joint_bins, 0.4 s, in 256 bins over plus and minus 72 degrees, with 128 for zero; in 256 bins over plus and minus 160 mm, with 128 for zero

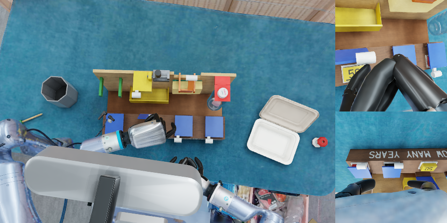R joints 28 -65 3 -119 -121 44 -78, 244 -94 176, 54 9 -84, -13 99 2, 55, tips -20 87 126, -34 128 146, -35 76 91, -47 74 74, -60 69 60. L joints -64 -84 10 -98 89 70 61, 348 1 180, 41 -30 -86, 1 -94 33, 60, tips 12 86 131, 30 131 150, 31 83 91, 43 85 73, 56 79 58. Camera 228 -37 1107, 17 3 -98, 16 -99 0

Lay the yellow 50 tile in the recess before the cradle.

127 133 125 128 123 133 131 152 128 128 128 128 128 128 128 128 128 128 128 128 128 128 128 137 114 132 132 131 131 140 161 128 128 128 128 128 128 128 128 128 128 128 128 128 128 128
